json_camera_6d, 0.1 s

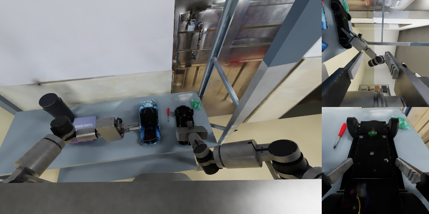R 150 109 881, -3 -21 98, 100 -5 2, 78. L -113 87 688, 99 -15 7, -3 -56 -83, 38. Base. Camera 826, -1 -55 -83
{"right": {"position": [0.150, 0.109, 0.881], "rotation": [-0.044, -0.977, -0.209, 0.999, -0.048, 0.016], "gripper": 0.078}, "left": {"position": [-0.113, 0.087, 0.688], "rotation": [-0.163, -0.815, 0.557, -0.027, -0.560, -0.828], "gripper": 0.038}, "base": [0.000, 0.000, 0.000]}

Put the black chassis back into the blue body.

{"right": {"position": [0.148, 0.109, 0.883], "rotation": [-0.044, -0.977, -0.208, 0.999, -0.048, 0.017], "gripper": 0.038}, "left": {"position": [-0.113, 0.087, 0.688], "rotation": [-0.163, -0.815, 0.557, -0.027, -0.560, -0.828], "gripper": 0.036}, "base": [0.000, 0.000, 0.000]}
